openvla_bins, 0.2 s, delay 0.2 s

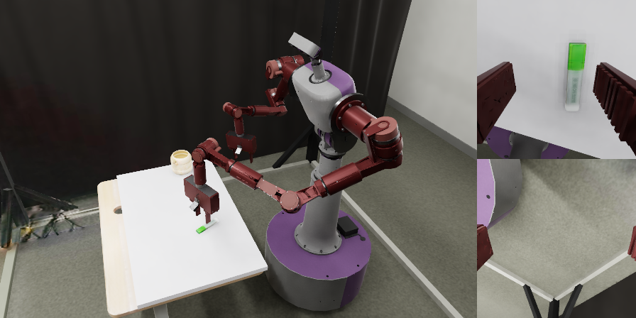R 28 -2 2091, 12 79 60, -87 -22 45, 92. L -143 232 1513, 0 82 57, -70 -41 59, 54. Camera 1155, 0 -83 -56

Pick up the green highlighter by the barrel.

128 128 128 128 128 128 255 128 128 127 128 128 128 149
